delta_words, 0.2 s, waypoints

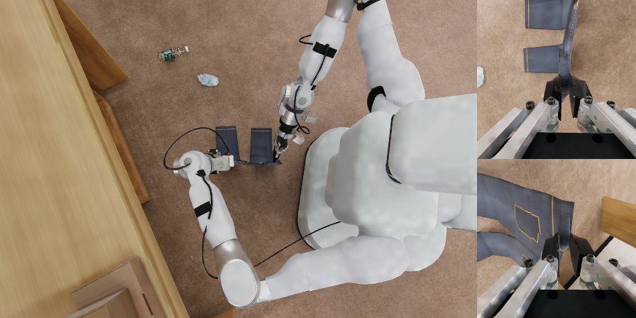R 145 1104 196, -21 75 -63, 1 -64 -77, 12. L -67 1104 192, 20 96 22, 2 22 -98, 11. Camera 1441, 0 98 18, 100 0 0

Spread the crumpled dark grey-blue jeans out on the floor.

R right 5 down 25 near 29 ccw 1 tipright 1 close 12 L right 1 down 24 near 30 tipnear 5 close 11
